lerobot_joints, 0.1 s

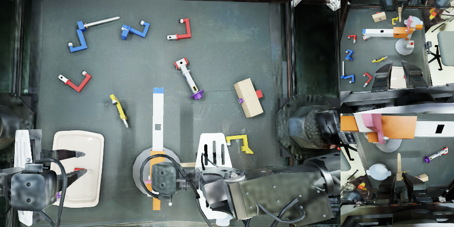R joints 13 3 1 0 84 14, -86 -105 199, 0 1 -100, 100 1 0, 16. L joints -27 -31 35 27 51 -40, -73 156 240, 5 -65 -75, -100 -4 -3, 25. Camera -3 -2 699, 7 -5 -100, 0 -100 5
{"right_j1.pos": 12.7, "right_j2.pos": 2.9, "right_j3.pos": 1.4, "right_j4.pos": -0.2, "right_j5.pos": 84.2, "right_j6.pos": 13.5, "right_grip.pos": 23, "left_j1.pos": -26.9, "left_j2.pos": -30.7, "left_j3.pos": 34.9, "left_j4.pos": 26.8, "left_j5.pos": 50.7, "left_j6.pos": -39.7, "left_grip.pos": 37}

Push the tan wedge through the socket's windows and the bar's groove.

{"right_j1.pos": 11.2, "right_j2.pos": 3.7, "right_j3.pos": 0.9, "right_j4.pos": -0.6, "right_j5.pos": 83.8, "right_j6.pos": 12.5, "right_grip.pos": 0, "left_j1.pos": -27.0, "left_j2.pos": -30.5, "left_j3.pos": 35.2, "left_j4.pos": 26.7, "left_j5.pos": 50.4, "left_j6.pos": -39.5, "left_grip.pos": 38}
